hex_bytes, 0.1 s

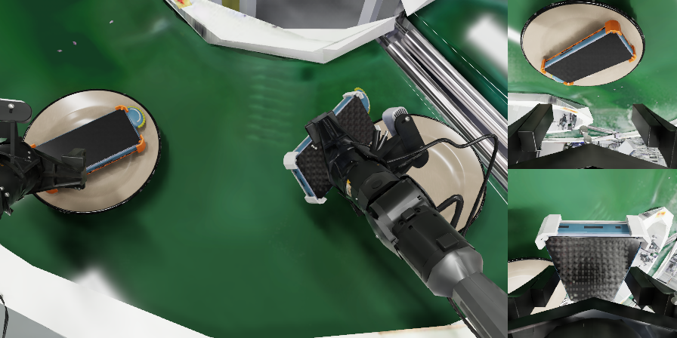R 133 712 348, -19 73 66, -53 -64 55, 79. L -265 681 324, 7 74 67, -99 0 11, 83. Camera 871, 3 91 41, 100 -3 0

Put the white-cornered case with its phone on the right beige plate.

79477884F8C47C07A3328800800800800800800002
